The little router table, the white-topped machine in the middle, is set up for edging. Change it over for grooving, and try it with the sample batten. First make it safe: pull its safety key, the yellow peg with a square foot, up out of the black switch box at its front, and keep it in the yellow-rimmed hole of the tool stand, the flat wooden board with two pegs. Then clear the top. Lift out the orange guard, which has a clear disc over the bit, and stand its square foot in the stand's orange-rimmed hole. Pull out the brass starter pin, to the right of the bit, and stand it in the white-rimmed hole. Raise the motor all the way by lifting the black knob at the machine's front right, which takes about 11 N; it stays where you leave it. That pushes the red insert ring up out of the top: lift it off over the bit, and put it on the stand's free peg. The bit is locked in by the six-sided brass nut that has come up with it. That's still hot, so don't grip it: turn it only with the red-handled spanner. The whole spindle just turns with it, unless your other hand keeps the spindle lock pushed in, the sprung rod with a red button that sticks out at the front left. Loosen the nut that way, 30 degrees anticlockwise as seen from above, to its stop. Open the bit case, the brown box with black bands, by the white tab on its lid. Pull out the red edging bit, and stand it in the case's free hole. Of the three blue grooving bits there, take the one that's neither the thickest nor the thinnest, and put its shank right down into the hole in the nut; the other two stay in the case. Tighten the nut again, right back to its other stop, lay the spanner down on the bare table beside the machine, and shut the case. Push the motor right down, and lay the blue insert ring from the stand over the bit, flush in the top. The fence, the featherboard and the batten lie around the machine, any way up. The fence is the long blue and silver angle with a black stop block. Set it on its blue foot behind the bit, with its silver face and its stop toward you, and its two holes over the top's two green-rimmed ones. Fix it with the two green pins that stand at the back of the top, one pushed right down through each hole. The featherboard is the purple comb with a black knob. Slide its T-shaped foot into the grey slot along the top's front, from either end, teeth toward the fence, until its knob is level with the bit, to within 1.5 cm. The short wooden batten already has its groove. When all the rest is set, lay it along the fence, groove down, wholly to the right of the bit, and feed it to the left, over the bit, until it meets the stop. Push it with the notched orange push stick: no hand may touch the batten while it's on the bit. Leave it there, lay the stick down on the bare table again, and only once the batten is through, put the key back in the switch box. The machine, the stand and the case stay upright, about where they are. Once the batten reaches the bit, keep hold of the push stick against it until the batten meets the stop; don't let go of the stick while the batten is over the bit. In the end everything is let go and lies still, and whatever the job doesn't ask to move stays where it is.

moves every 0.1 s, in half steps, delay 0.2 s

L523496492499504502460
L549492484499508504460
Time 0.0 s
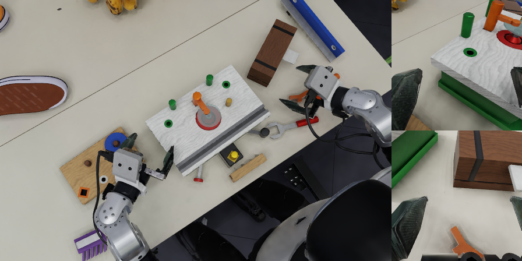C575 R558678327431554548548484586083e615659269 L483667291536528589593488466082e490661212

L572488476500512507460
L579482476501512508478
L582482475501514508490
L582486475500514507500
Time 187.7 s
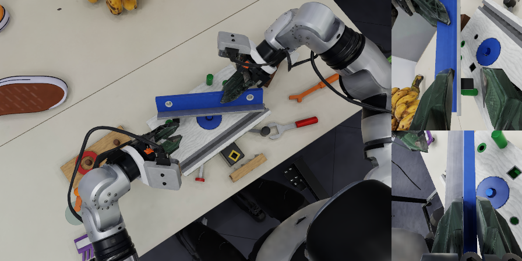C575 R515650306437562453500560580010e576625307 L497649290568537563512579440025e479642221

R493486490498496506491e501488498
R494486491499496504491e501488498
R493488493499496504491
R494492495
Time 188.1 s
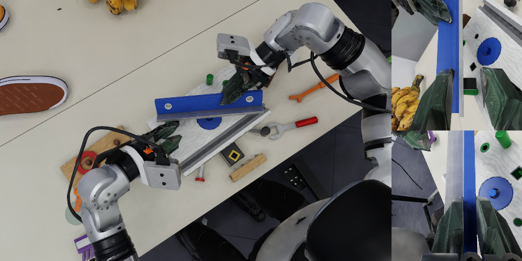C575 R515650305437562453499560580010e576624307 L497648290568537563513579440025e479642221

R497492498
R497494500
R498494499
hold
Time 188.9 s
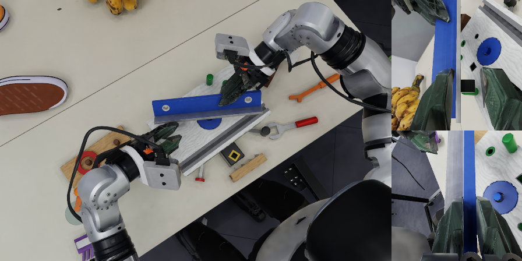C575 R514648304437560451496560580010e576623307 L497648290568537563512579440025e479642221

L521508522502498501500
L524514528
L522518524499500504500
L518516520
L515514516
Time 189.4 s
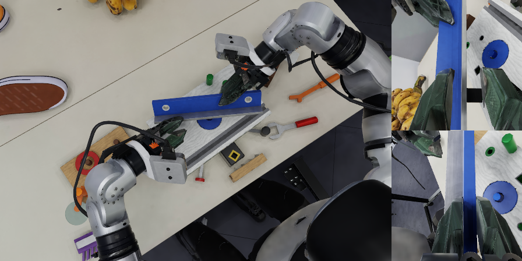C575 R514648304437560451496560580010e576623307 L500649293568536564513580441025e480643223

L515512513
L515512513500500503500
L515510513
L512510514
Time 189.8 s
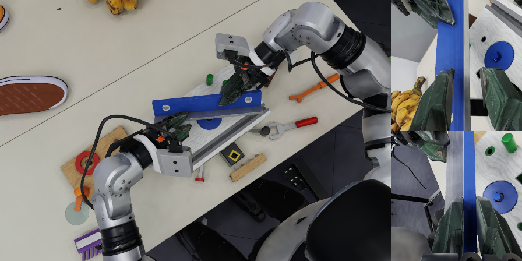C575 R514648304437560451496560580010e576623307 L502650296567536564513580441025e480644225

L510510510
L506508505
L503508502
L503506502
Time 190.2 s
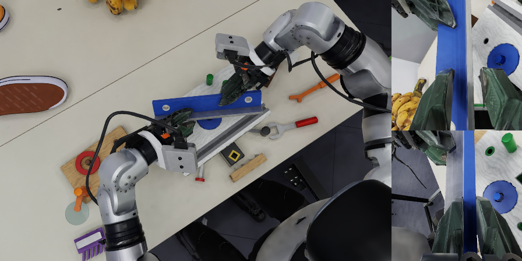C575 R514648304437560451496560580010e576623307 L503650298567536564512580442025e480644226

L503506502
L504506501
L502504501
hold
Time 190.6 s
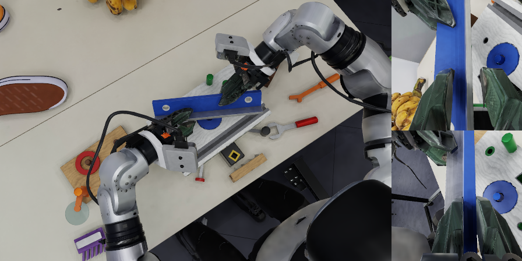C575 R514648304437560451496560580010e576623307 L504651298567537564512580442025e481644226

hold
L500500500502500501476
L500500500502500501476
L500500500500500500489
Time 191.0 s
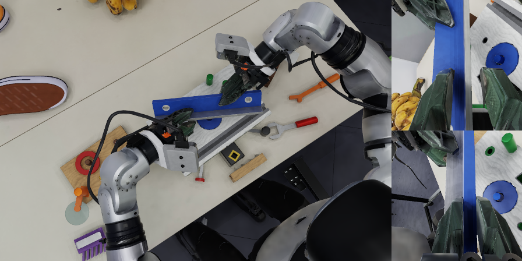C575 R514648304437560451496560580010e576623307 L504651298567537564512580441019e481644226

hold
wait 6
R500502500500500500521
R500502500500500500521
R499502502500500500516
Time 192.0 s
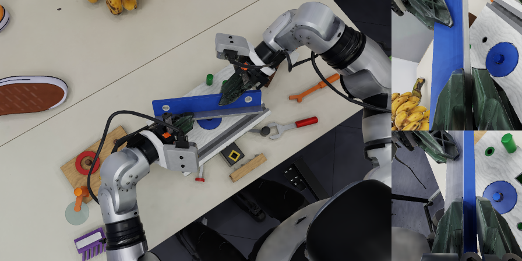C575 R514648304437560451496560580012e576623307 L504651298567537564511580441005e481644226

hold
R500502503
R500504503
R500504503
